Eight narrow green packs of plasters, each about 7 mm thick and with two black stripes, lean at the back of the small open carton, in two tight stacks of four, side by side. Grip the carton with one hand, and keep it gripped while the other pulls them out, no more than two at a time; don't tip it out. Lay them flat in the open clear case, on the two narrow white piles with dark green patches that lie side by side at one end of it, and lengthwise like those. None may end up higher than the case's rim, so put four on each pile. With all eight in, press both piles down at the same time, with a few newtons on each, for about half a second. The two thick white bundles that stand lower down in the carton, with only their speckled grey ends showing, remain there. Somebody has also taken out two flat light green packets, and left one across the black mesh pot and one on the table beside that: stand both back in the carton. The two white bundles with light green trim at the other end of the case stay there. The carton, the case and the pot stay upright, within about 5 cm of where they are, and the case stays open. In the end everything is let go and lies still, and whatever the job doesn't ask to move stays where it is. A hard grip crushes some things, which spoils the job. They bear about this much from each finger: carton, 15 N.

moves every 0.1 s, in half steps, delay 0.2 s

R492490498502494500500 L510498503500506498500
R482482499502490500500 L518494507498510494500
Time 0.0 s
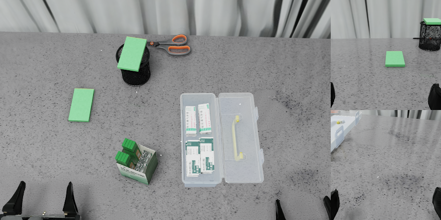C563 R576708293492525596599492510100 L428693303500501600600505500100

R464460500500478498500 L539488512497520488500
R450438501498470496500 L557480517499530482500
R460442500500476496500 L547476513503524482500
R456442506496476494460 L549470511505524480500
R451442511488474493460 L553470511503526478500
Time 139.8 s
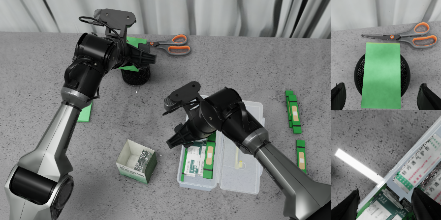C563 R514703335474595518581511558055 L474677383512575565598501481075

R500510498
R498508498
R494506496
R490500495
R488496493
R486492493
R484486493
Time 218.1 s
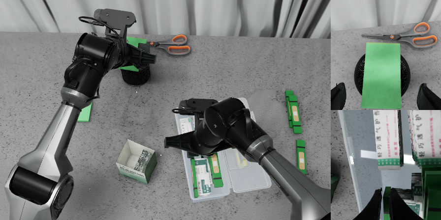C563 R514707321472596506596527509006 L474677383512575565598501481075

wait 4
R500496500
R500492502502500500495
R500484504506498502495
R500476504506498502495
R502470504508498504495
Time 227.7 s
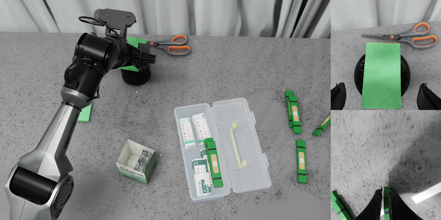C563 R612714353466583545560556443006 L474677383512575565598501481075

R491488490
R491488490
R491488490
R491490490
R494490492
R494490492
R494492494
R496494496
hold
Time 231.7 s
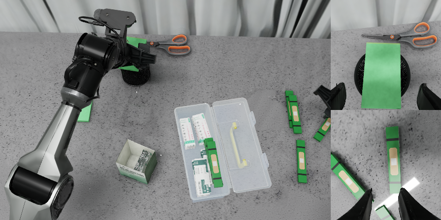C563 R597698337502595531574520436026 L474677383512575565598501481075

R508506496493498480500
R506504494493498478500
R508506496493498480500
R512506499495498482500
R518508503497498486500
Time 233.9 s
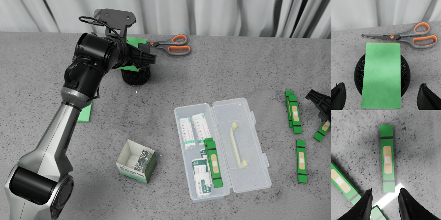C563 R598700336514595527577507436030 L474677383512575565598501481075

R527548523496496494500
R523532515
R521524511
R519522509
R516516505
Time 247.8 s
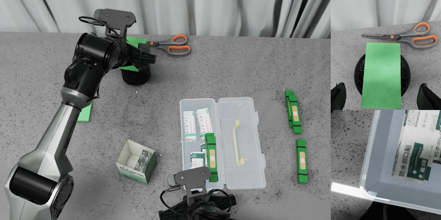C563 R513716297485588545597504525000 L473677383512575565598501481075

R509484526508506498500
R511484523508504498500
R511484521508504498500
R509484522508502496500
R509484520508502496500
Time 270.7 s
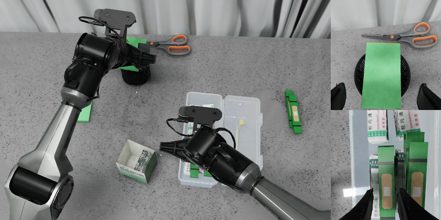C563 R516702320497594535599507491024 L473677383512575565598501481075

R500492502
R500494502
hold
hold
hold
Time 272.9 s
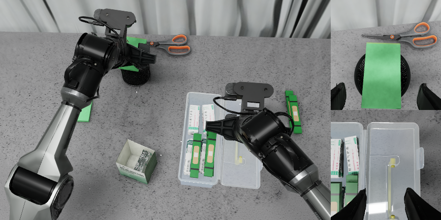C563 R543686330501588547600502494039 L473677383512575565598501481075

R563522545492494502500
R561528549492494502500
R559532553492494504500
R559532553492496504500
R559532555492496504500
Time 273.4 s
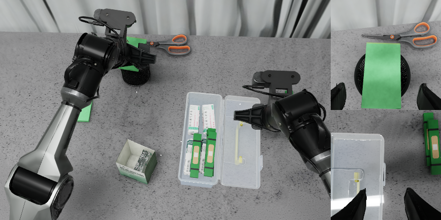C563 R559689336502591540600500495039 L473677383512575565598501481075

R561532555492496506500
R559532551492496506500
R559538547492496506500
R558546543492496506500
R538536532494498506500
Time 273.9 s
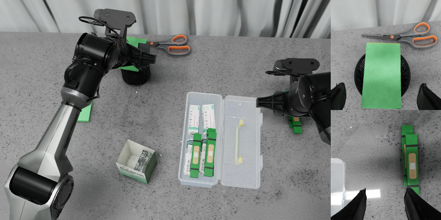C563 R574695346501594533600500497039 L473677383512575565598501481075

R525540525496498506500
R517544523498498506500
R511534519500500508500
R511538517500500508500
R509540514500500508500
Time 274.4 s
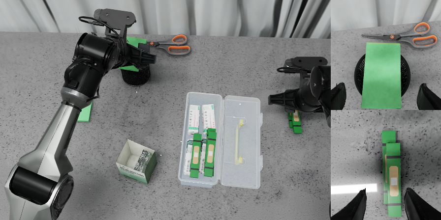C563 R582704350501596528600500499039 L473677383512575565598501481075

R505536512500500508500
R501534510500502508500
R498530508500502508500
R496522506502502508500
R496520504502502508500
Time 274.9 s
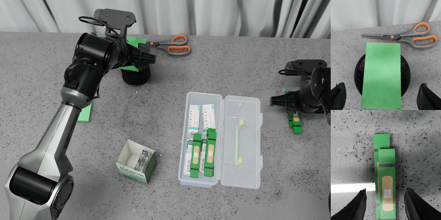C563 R584710352500596527600500499039 L473677383512575565598501481075

R496520504502502506500
R494516504502502506500
R494520502502502508500
R494520502502502508500
R494518502502502506500
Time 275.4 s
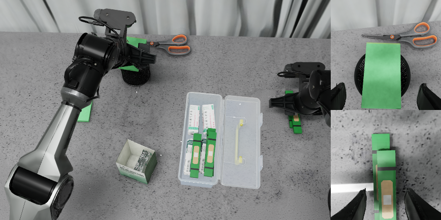C563 R584712352500596526600500499039 L473677383512575565598501481075

R494514504502502506500
R494514502502502508500
R494512502502502508500
R494510502502502506500
R494506502502502506500
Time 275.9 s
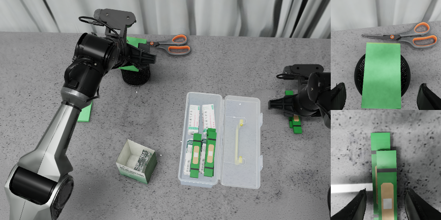C563 R584715352500596526600500499039 L473677383512575565598501481075

R494506502502502508500
R494506502502502508500
R494506502502502506500
R496504502502502506500
hold
hold
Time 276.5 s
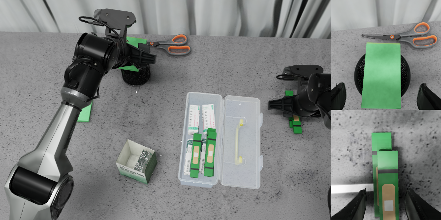C563 R584715352498596527600502498039 L473677383512575565598501481075

hold
hold
hold
R500500500500500500461
R500500500500500500461
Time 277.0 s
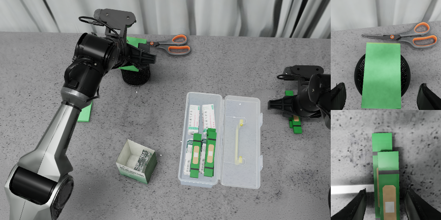C563 R584716352498596527600503498039 L473677383512575565598501481075

R500498500500500500475
R500500500500500500482
R500498500500500500482
R500498500500500500482
hold
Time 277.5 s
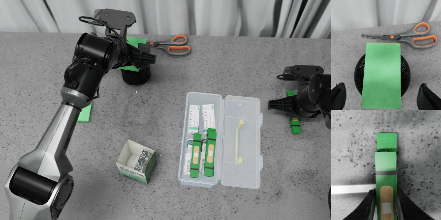C563 R584716352497596527600503498019 L473677383512575565598501481075

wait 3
R500492500
R500486500
R500468498
R498452500
R492430494506500500490
R485414489510500499490
R471402480514500499490
R456396472516502499490
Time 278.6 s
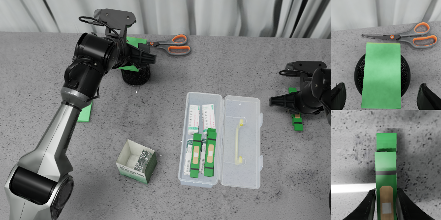C563 R584709352497596528600503498019 L473677383512575565598501481075

R440412467516502499490
R434430464514502497490
R436450465510502497490
R434470462508504498490
R432480460506504498490
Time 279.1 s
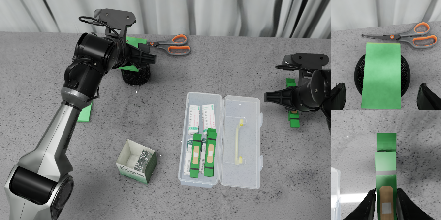C563 R572691346497592538600504498019 L473677383512575565598501481075

R428484460508504498490
R449488475506504498490
R449490475508504498490
R442492473508504498490
R430492468508504496490
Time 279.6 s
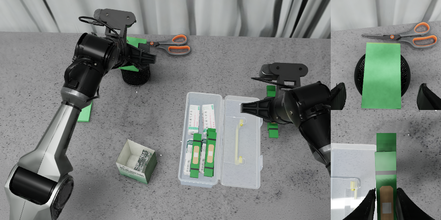C563 R559687338498591542600504496019 L473677383512575565598501481075

R449494479508504498490
R449500481508504498490
R443506479508504496490
R429510476508504496490
R447508485508502496490
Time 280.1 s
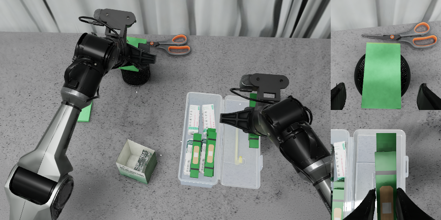C563 R546686331498589545600505494019 L473677383512575565598501481075

R449510487508502496490
R443516485508502496490
R429520482510504495490
R445520491508502496490
R444524493506502496490
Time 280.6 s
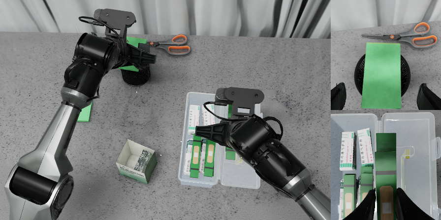C563 R532687324498588548600507493019 L473677383512575565598501481075

R439528491506502496490
R433528488506502496490
R441536491498500496490
R456540500494500496490
R472534506492500496490
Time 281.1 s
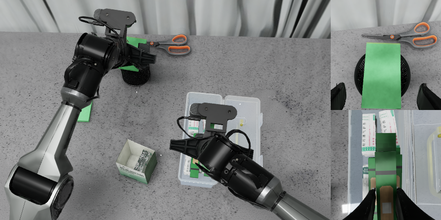C563 R520693319498588547599507492019 L473677383512575565598501481075

R482534507490500499490
R488530509490498499490
R497528512490498499490
R499524514492498496490
R501520512496498496490
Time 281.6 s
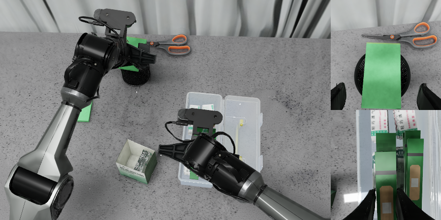C563 R516699318497593538599508491019 L473677383512575565598501481075

R501520512498498496490
R501520512498498496490
R503518510
R504518508498498496490
R504516508
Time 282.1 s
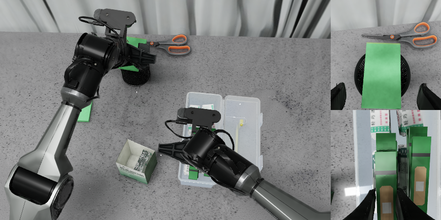C563 R515702319496594534599508491019 L473677383512575565598501481075

R504516508
R504514508500498494490
R506512506500498494490
R506510506500500494490
R506510506502500494490
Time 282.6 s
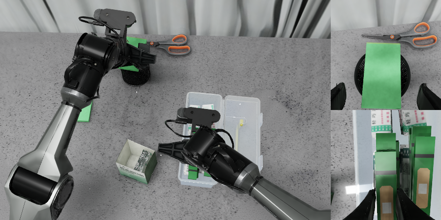C563 R515703319495594533599509491019 L473677383512575565598501481075

R506510506502500494490
R506506506502500494490
R504504504
R504502502
hold
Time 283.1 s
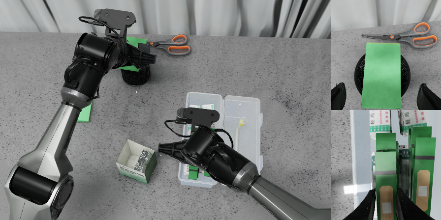C563 R516704320496594533599507491019 L473677383512575565598501481075

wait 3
R500502498
R500504500
R500506500500498496490
R498510500
R498510500500498496490
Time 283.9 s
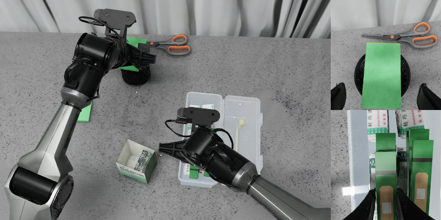C563 R516705320497594533599506491019 L473677383512575565598501481075

R498508498
R498504500
hold
hold
hold
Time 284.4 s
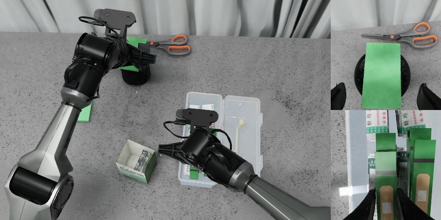C563 R516706320499594533600504491019 L473677383512575565598501481075

hold
R500500500500500500514
R498500500500500500505
hold
hold
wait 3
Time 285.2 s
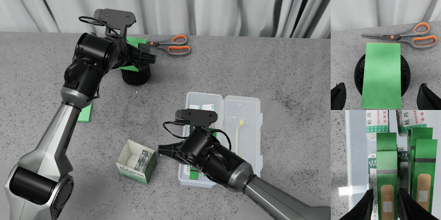C563 R516706320499594533600504491024 L473677383512575565598501481075

R500494500
R500492500
R500484500
R502476500
R502468498502500498500
R502464498506500498500
R502468498508498498500
R504470498508500500500
R504476500
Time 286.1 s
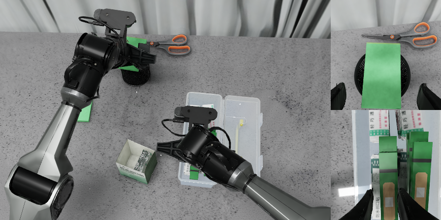C563 R515702320500594534600503492024 L473677383512575565598501481075

R504482500
R504486500
R504486500
R504488500
R504488500
R502490500
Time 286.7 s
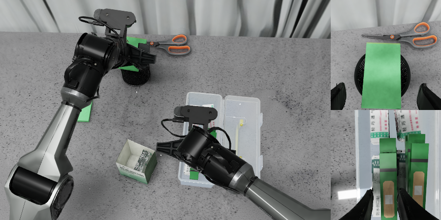C563 R516701320500593536600503491024 L473677383512575565598501481075

R502492500
hold
hold
hold
hold
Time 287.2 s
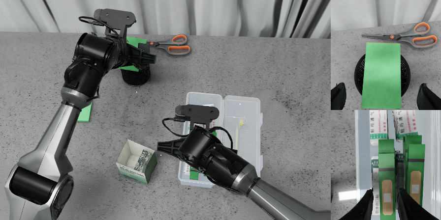C563 R516699320500593537600503491024 L473677383512575565598501481075

R502502502 L500510502502500500500
R506504504 L500518504504500500500
R512506507 L502532506506502498500
R514510507498500500500 L500534508508502496500
R517512509 L500528508508500496500
R514514507 L500518506508500496500
R512514505 L502512504506500496500
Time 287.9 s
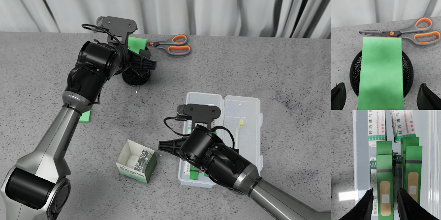C563 R518699321500593537600503491024 L474684384513574566598501479075

R510514505496500500500 L502508504506500496500
R508514506 L500508504504498496500
R508514504 L500510504
R506514504 L500508504
R506516502 L500508504
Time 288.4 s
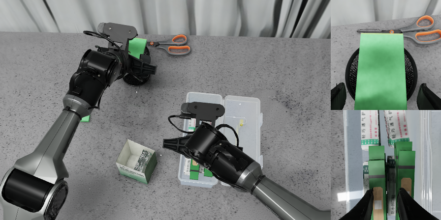C563 R519700322501593537600503491024 L474687384514573567598501479075

R504518502 L500508504
R504516500 L500504502
R502512500
R502512500
R502510500
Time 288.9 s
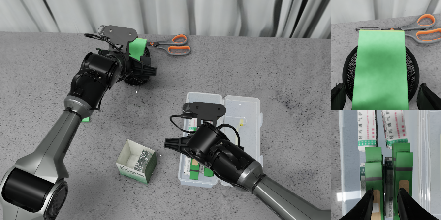C563 R520701322501593536600502491024 L474689384514572568598500479075

R500510500
R500508500
R500506500
R500504500
hold
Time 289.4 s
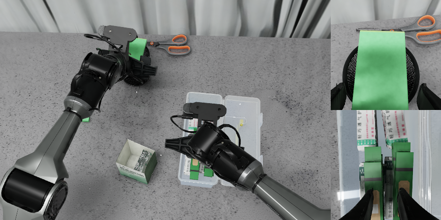C563 R520701322501593536600503491024 L474689385514572568598499480075

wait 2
R500504500498500500500 L500496500
R500506500 L500496500
R500512500 L500496500502500500495
R502516498498500502500 L500496500502500500495
R502516498 L500496500502500500490
R502516498 L500500502500500500490
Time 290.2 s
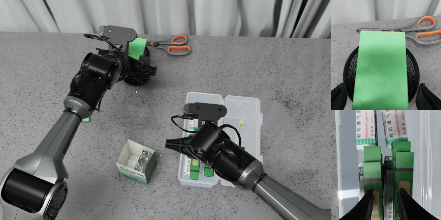C563 R521703322500594535600503491024 L474689385514571569598499480071

R500514498 L500500502500500500490
R502514496 L500500500500502500490
R504514496 L500502500500502500490
R504514496 L502502500500502500490
R504514496 L502500500500500500495
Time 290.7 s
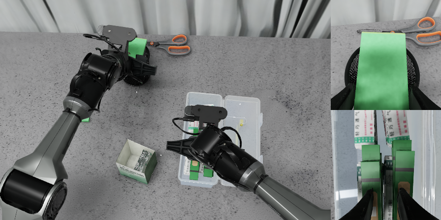C563 R521704322498594535599505491024 L474689385514571569598500480056

R504514496 L502502500500500500495
R504514496 L502500500500500500495
R504514496 L500500500500500500505
R504514496
R504512496
R504512496
R504512496
R502512496
R502512496
R504514496 L500490500
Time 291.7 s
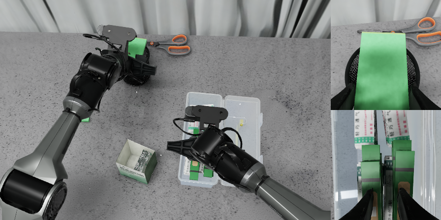C563 R521705322498593536599506491024 L474689385514571569598500480055

R504518494 L500480498
R504518494 L491462490502500506500
R504516496 L483448483507500512500
R504516496496500494500 L471446474513502523500
R504518494496500494500 L464446466522504531500
R504518494496500494500 L462454460524506537500
R502516494496500494500 L464460460526508539500
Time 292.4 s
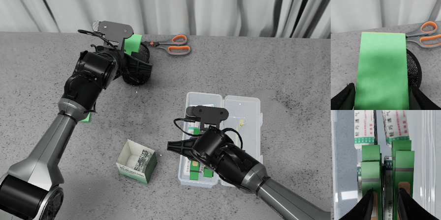C563 R521705322497593537599506491024 L470681382510569572598507480055

R500496498 L468462462528510541500
R498476502496500496500 L472462461528512541500
R498468502502500494500 L476462461528514539500
R496460502510498495500 L480464459528516539500
R496442502524498497500 L486470459528518539500
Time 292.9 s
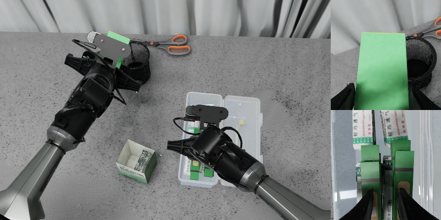C563 R521704322499594535599504490024 L464672372500556583591535476055

R494424502534500496500 L490476458528520541500
R496422502534500498500 L496482458526522541500
R500436502528500498500 L500486456524524539500
R500456502518500499500 L504492454524524539500
R498472502510500499500 L505498454522524539500
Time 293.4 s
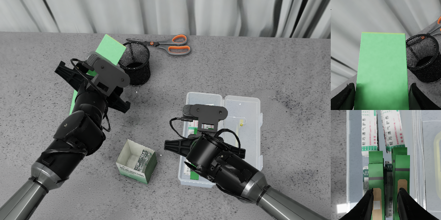C563 R520696322502588547600503491024 L462664361503539592575560473055

R486474503502504508500 L507506454520524539500
R476470503497506516500 L509512451520524539500
R460456508492506530540 L509520453518524537500
R451450513488508539540 L510522455516522535500
R449442519488506545536 L504522472510512530500
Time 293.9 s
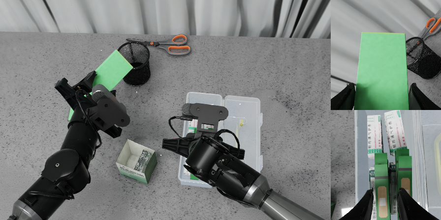C563 R517692321497588548599510488038 L466662347520523595552580470055

R447438523489504547517 L499520484505504522500
R445434527491500549506 L492518500501496516500
R441430529491500551500 L487518511501490514500
R442428531491498551500 L485520517499488512500
R438424533491496553500 L483520519499488510500
